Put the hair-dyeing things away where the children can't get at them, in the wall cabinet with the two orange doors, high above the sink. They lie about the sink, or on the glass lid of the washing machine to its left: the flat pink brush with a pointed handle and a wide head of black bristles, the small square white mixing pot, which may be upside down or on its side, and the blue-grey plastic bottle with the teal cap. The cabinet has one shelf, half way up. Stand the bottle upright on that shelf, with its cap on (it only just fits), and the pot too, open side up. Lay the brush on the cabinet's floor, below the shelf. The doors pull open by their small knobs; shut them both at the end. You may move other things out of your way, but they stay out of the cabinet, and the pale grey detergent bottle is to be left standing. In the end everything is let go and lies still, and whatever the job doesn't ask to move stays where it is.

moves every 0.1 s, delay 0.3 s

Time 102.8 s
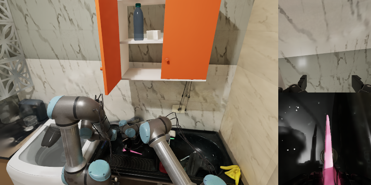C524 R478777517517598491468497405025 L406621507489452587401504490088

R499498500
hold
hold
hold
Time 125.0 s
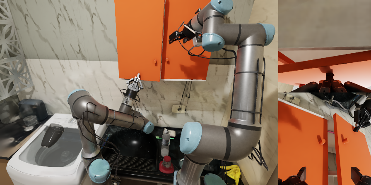C524 R551523467469550581407501464088 L500575492536421549407475529000

L502500506
L501500505
L501500504
L501500504
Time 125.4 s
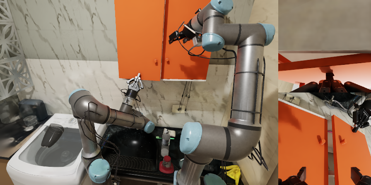C524 R551523467469550581407501464088 L501575493536421549407476529000

L502500504
L502500504499500499500
L502500504
L502500505
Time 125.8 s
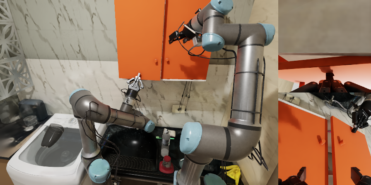C524 R551523467469550581407501464088 L501576494536421549407476529000

L502500505
L502500505
L501500505
L501500505
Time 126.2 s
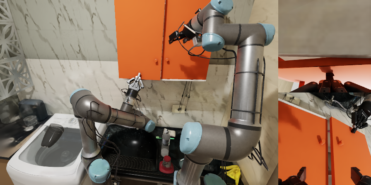C524 R551523467469550581407501464088 L501575495535421550407477529000

L501500503
L501500502
hold
hold
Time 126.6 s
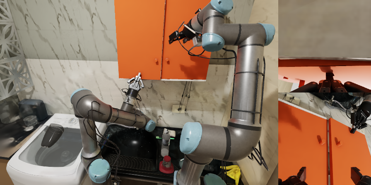C524 R551523467469550581407501464088 L502575496535421550407477529000

hold
L501500502
L501500502
L501500503499501500500
L500500503
L500500503
L500500503
L500500503
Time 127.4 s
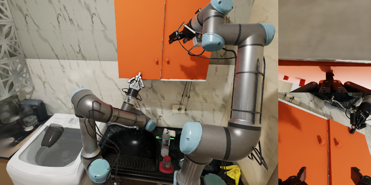C524 R551523467469550581407501464088 L502575497535421550407477529000

L500500503
L500500503
L501500502
L501500502
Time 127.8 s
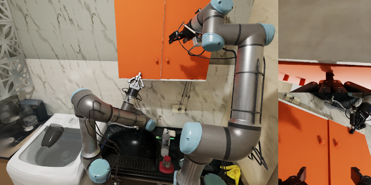C524 R551523467469550581407501464088 L502575498535421551407478530000

L501500502500500499500
hold
L500500502
hold
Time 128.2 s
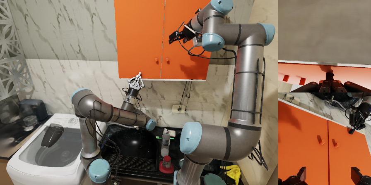C524 R551523467469550581407501464088 L502575498535421551407478530000

L500500502
L500500502
L500500500
hold
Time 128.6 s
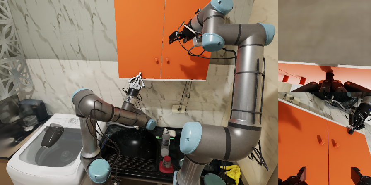C524 R551523467469550581407501464088 L503575499535421550407478530000

L500500499
L500500498
L499500497
L499500496
L499500496
L498496491
L497493487
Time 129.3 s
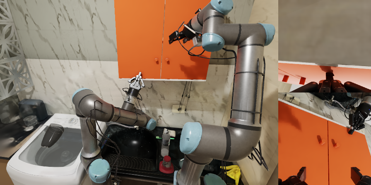C524 R551523467469550581407501464088 L503575499535421551407478530000

L496485476500500500520
L495479467500500500520
L494474459500500500540
L493471454500500500540
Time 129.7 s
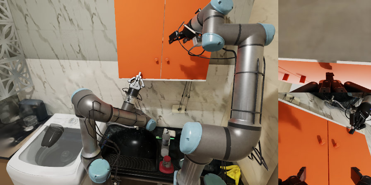C524 R551523467469550581407501464088 L503575497535421551407478530000

L494474458500500500540
L494478464500500500540
L495485475500500500540
L497491484500500500540
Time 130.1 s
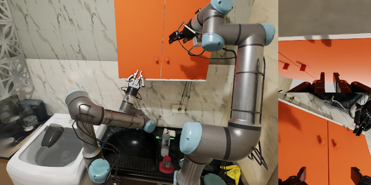C524 R551523467469550581407501464088 L501569488535421550407478530025

L498495491500500500540
L498498495500500500531
L499499497500500500521
L499500498500500500511
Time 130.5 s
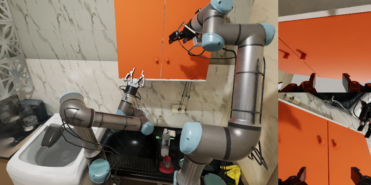C524 R551523467469550581407501464088 L500564481535421550407479530062

hold
hold
hold
hold
